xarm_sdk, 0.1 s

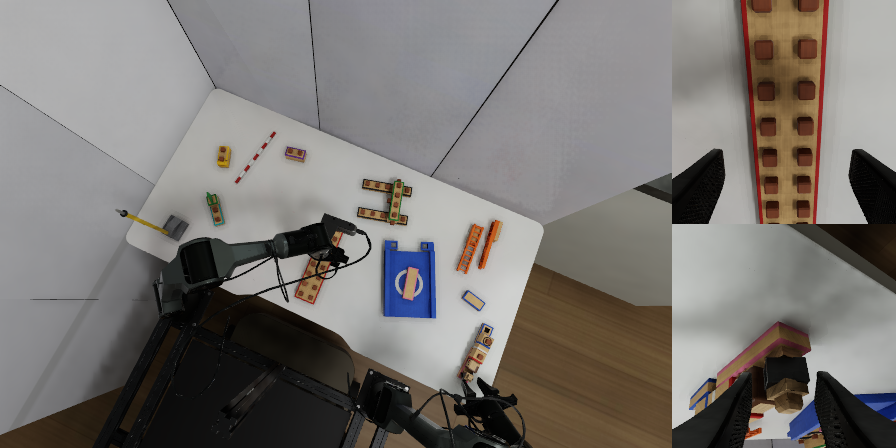R 124 -521 53, 42 36 -83, -53 84 9, 38. L 280 11 85, 1 0 -100, 2 -100 0, 77. Camera 153 -96 1151, 20 10 -97, 42 -91 0
right.set_servo_cartesian([124.1, -520.7, 52.9, 173.8, 33.1, -151.2])
right.set_gripper_position(320)
left.set_servo_cartesian([279.7, 11.2, 85.4, -179.9, -0.3, 1.1])
left.set_gripper_position(653)

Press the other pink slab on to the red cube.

right.set_servo_cartesian([126.3, -536.7, 92.5, 178.8, 28.3, -136.6])
right.set_gripper_position(318)
left.set_servo_cartesian([279.7, 11.2, 85.4, -179.8, -0.4, 1.1])
left.set_gripper_position(662)
